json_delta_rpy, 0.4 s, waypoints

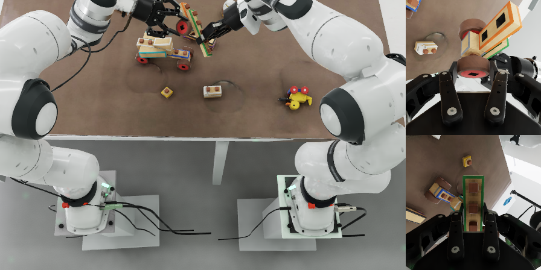R 432 -12 201, -16 75 -64, -55 47 69, 32. L 456 54 240, -7 -84 -53, 50 -49 71, 51. Camera -275 -21 1153, 36 0 -93, 1 -100 0

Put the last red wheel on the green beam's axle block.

{"right": {"position": {"x": 0.3, "y": -0.3, "z": 0.0}, "grip": 0.00}, "left": {"position": {"x": 2.7, "y": -3.1, "z": -3.4}, "rotation": {"roll": 0.0, "pitch": 0.1, "yaw": -0.1}, "grip": 0.12}}
